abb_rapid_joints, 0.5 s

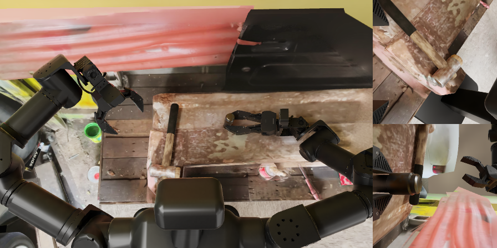R joints -85 -75 128 -95 -71 -40 51, 404 -174 220, 13 97 -20, 99 -13 1, 33. L joints 61 122 65 -97 42 -15 -89, 369 179 326, -32 -39 -87, -65 76 -10, 108. Camera 11 1 1297, 34 -1 -94, -3 -100 0
T_ROB_R: MoveAbsJ [-85.3,-75.3,128.0,-95.3,-71.5,-40.4,51.0], vmax, fine, tool0;
T_ROB_R: g_MoveTo 33.1;
T_ROB_L: MoveAbsJ [60.9,122.0,65.0,-97.0,41.6,-15.3,-89.0], vmax, fine, tool0;
T_ROB_L: g_MoveTo 107.8;

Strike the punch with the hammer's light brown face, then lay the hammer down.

T_ROB_R: MoveAbsJ [-85.1,-75.4,128.4,-95.3,-71.2,-39.8,51.0], vmax, fine, tool0;
T_ROB_R: g_MoveTo 0.0;
T_ROB_L: MoveAbsJ [67.5,146.5,61.0,-84.5,44.8,-34.9,-93.3], vmax, fine, tool0;
